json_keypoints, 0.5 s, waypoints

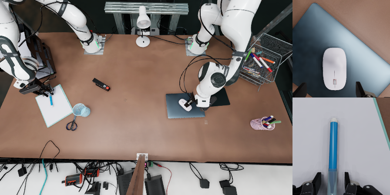R 510 -803 22, 31 15 -94, 40 -92 -1, 43. L 585 350 126, 0 0 -100, 68 -73 0, 81. Camera 832 30 931, -32 0 -95, -1 100 0
{"right": {"points": [472.1, -820.7, 134.2, 497.1, -773.9, 22.0, 522.3, -831.8, 21.3]}, "left": {"points": [585.7, 349.6, 246.2, 619.9, 312.5, 126.2, 551.0, 386.6, 126.3]}}

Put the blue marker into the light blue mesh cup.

{"right": {"points": [474.0, -819.0, 134.7, 507.8, -792.5, 22.2, 515.9, -811.0, 22.1]}, "left": {"points": [585.8, 349.5, 246.1, 620.3, 312.4, 126.1, 550.9, 386.7, 126.2]}}
